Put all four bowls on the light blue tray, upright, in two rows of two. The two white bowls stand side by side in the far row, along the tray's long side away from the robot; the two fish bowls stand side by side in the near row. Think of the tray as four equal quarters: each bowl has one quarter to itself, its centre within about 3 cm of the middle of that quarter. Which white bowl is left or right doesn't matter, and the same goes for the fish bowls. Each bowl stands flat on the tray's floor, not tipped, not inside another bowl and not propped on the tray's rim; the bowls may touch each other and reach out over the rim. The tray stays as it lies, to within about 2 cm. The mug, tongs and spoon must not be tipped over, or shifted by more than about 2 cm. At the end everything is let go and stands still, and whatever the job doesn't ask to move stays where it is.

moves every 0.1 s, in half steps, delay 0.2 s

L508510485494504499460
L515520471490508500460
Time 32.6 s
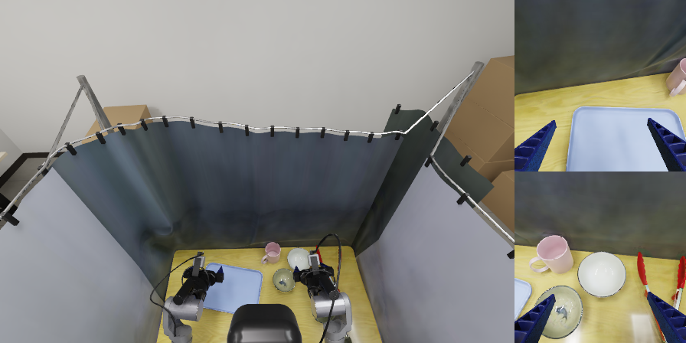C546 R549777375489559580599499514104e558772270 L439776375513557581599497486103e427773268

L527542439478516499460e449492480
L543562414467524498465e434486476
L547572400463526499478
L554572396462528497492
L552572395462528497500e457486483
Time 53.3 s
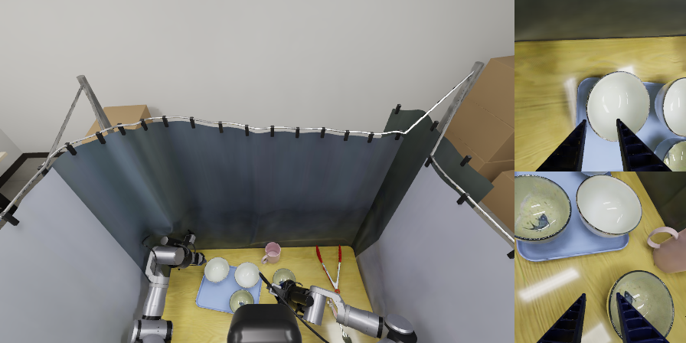C546 R513807358449574543537473589036e601736295 L425798389529589536596472492035e402747303

R506506501
hold
hold
R501520504
R502538509
R506556508
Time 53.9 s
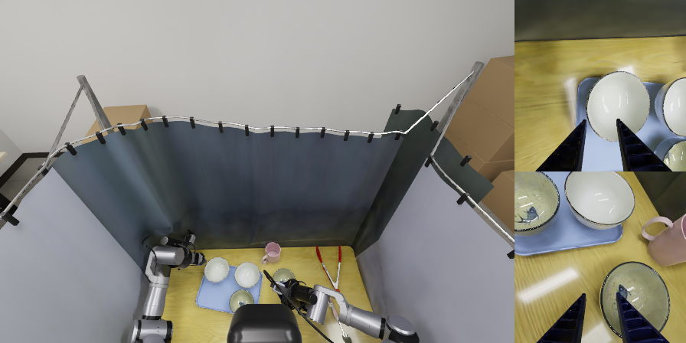C546 R516809360449573545539473588036e602736294 L425798389529589536596472492035e402747303

R509560513
R508544508500498500482
R505524503500500500482
R502512500498500500472
R500510500498500500481
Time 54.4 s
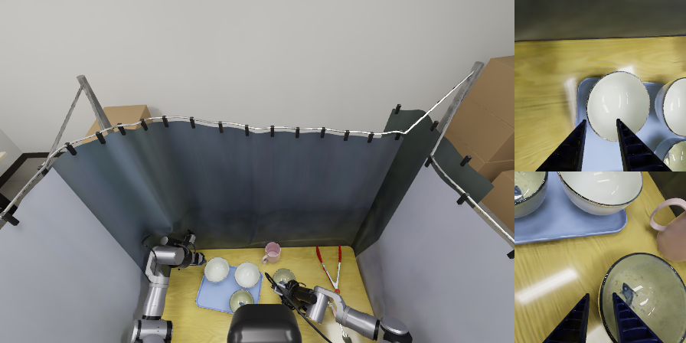C546 R517820362448573545538473588023e599740294 L425798389529589536596472492035e402747303

R500504502500500500493
R500504500500500500493
R502484499500500498493
R503466497
R496454501502496500493
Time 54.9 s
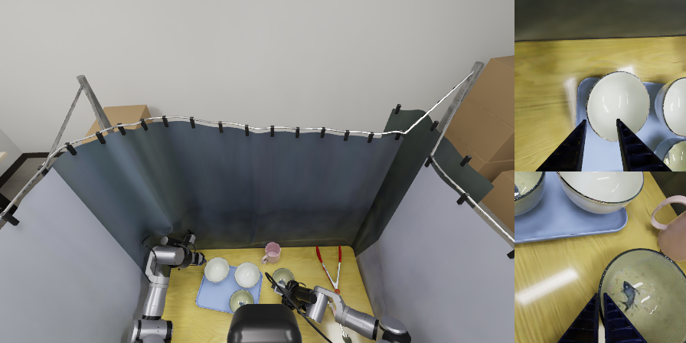C546 R517821362448573544538474589008e598740294 L425798389529589536596472492035e402747303

R489456504
R493474504
R495488503
R500494502
R499494504
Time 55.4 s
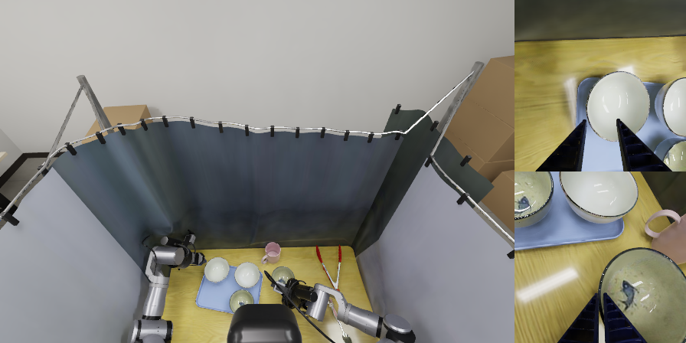C546 R516814362448574543537473589008e600737295 L425798389529589536596472492035e402747303

R499496504
R499496504
R500496502
R500496502
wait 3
R492484498500498500493
R487468495500496500493
R450444486500490502493
R421432479500484500493
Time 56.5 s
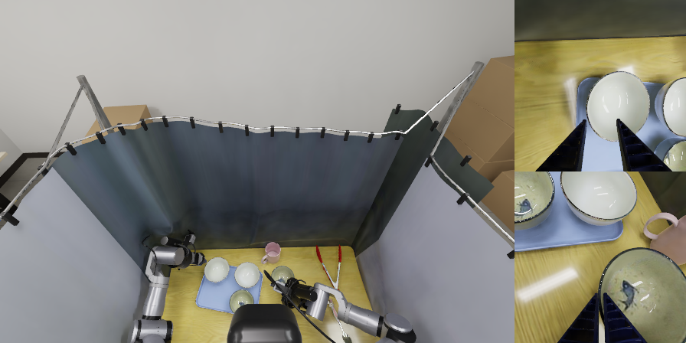C546 R516812362448574543536473589008e600736296 L425798389529589536596472492035e402747303

R385438473501478502493
R374456468500476502493
R370474461500474502493
R371484465502472500493e415536547
R373498465500472498493e403534545
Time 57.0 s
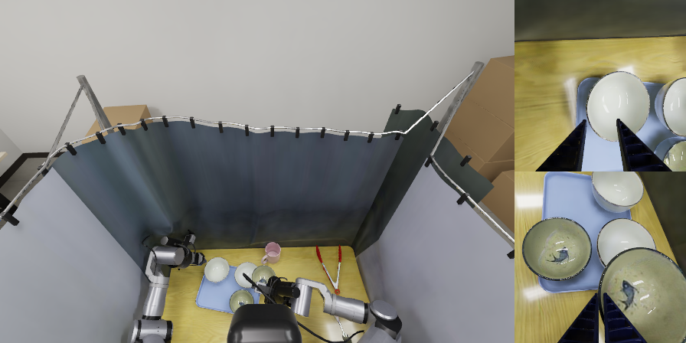C546 R491798355441573534521474594008e590737307 L425798389529589536596472492035e402747303

R370500467498472500493
R372512469498472500493
R375522472500474500493
R385540473500476500493
R395554475500478498493
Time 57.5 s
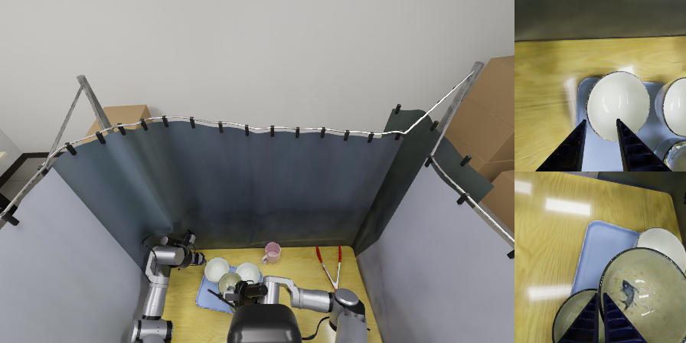C546 R457798346434573517496473596008e565743318 L425798389529589536596472492035e402747303

R426570484499484498493e418522489
R451576490498488500493e439524481
R481576495
R493564494499496498493
R499544496
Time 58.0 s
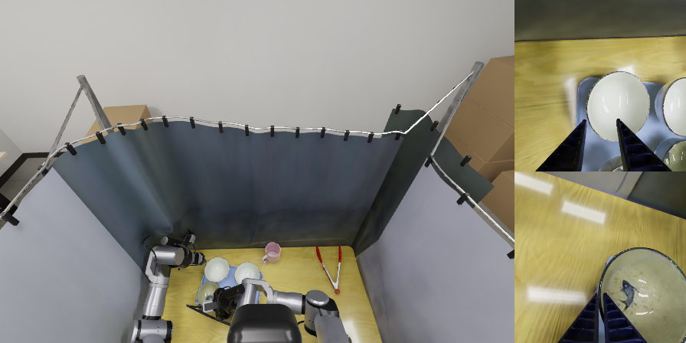C546 R436813342432573507480473594008e544747318 L425798389529589536596472492035e402747303

R501528496
R499514496500500500515
R499508494498500500515
R499506494498500500511e498490508
R501506496e500490508
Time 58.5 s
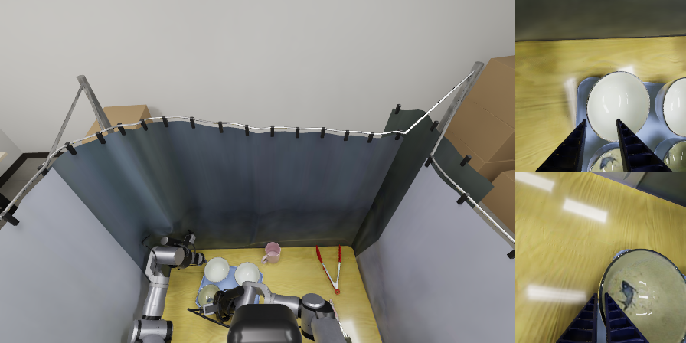C546 R435820342432573506479473594015e541749316 L425798389529589536596472492035e402747303

R504504499
R502504499
R500504498
hold
hold
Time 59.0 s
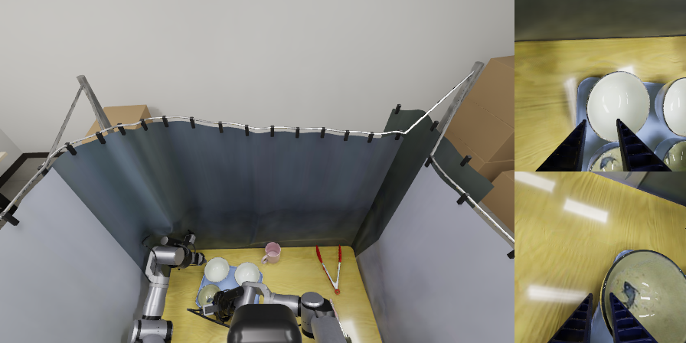C546 R435821342433574506479473594021e541748316 L425798389529589536596472492035e402747303

hold
hold
hold
R501482494500500500515
R502466490500500500515
R510426482501498502508
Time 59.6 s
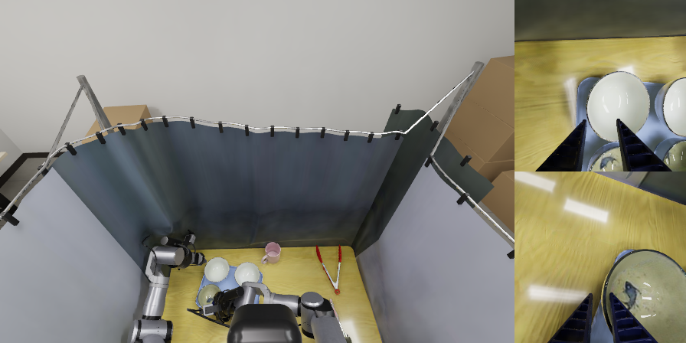C546 R435821341433574505479474594025e542747317 L425798389529589536596472492035e402747303

R519396474
R544400469
R571418470
R590456476
R590478476
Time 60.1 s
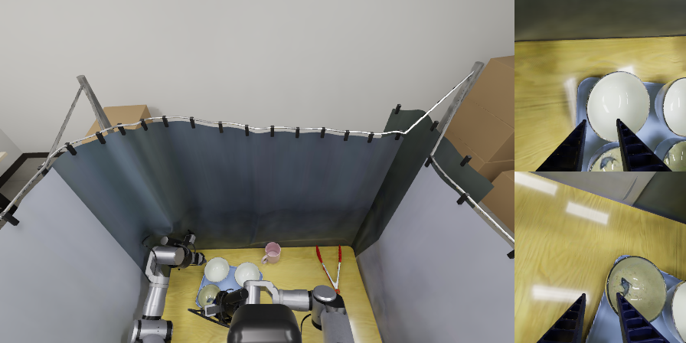C546 R443801335432573505479474594036e553742320 L425798389529589536596472492035e402747303

R570496484
R541496491
R517496496
R506498499
hold
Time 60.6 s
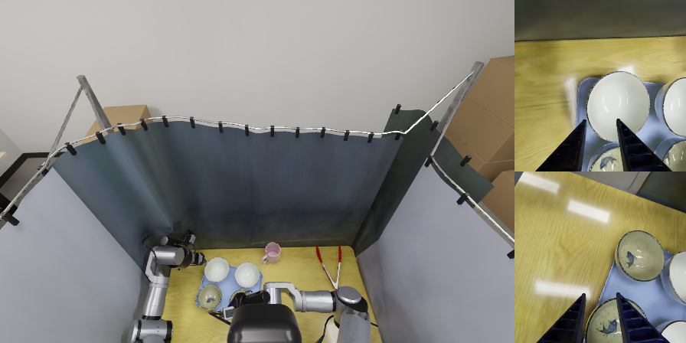C546 R460797332432573505478473594036e570740318 L425798389529589536596472492035e402747303

hold
hold
hold
hold
hold
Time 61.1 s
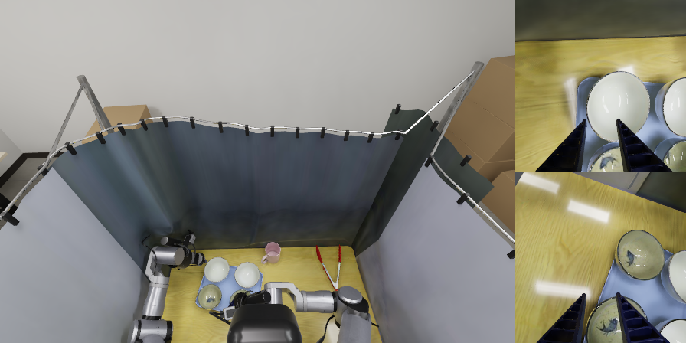C546 R460797332432573505478473594036e571739318 L425798389529589536596472492035e402747303

hold
hold
hold
hold
hold
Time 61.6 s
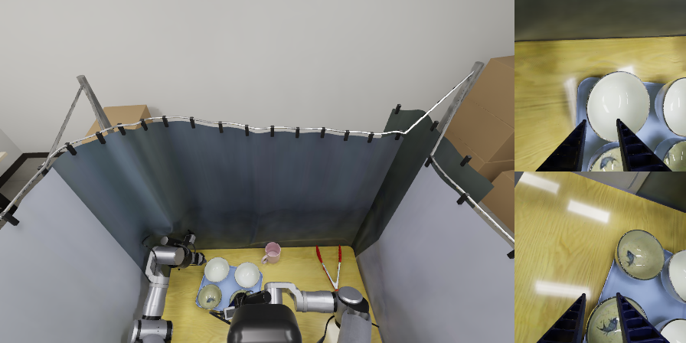C546 R460797332432573505478473594036e571739318 L425798389529589536596472492035e402747303

hold
hold
hold
hold
hold
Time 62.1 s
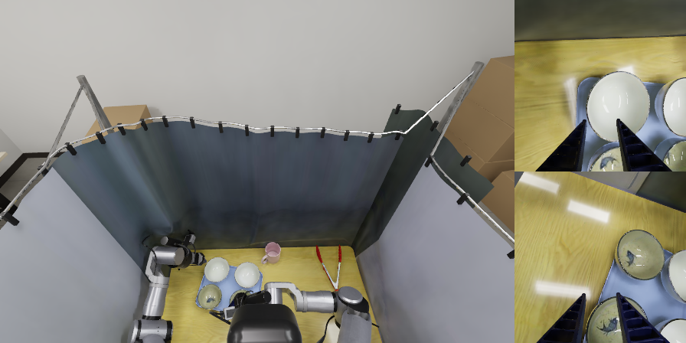C546 R460797332432573505478473594036e571739318 L425798389529589536596472492035e402747303

done
